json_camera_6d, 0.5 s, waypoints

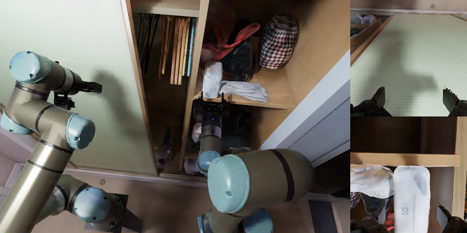R 156 -97 912, 10 -85 51, -99 -10 4, 80. L -329 -100 804, 3 4 100, -100 -8 3, 88. Camera 1578, 2 -51 -86
{"right": {"position": [0.156, -0.097, 0.912], "rotation": [-0.012, 0.512, 0.859, -0.995, -0.095, 0.043], "gripper": 0.080}, "left": {"position": [-0.329, -0.100, 0.804], "rotation": [-0.079, 0.996, -0.040, -0.997, -0.078, 0.029], "gripper": 0.088}}

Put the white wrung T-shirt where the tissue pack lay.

{"right": {"position": [0.185, -0.095, 0.856], "rotation": [0.446, 0.697, 0.562, -0.893, 0.305, 0.330], "gripper": 0.081}, "left": {"position": [-0.329, -0.100, 0.804], "rotation": [-0.079, 0.996, -0.040, -0.997, -0.078, 0.029], "gripper": 0.088}}
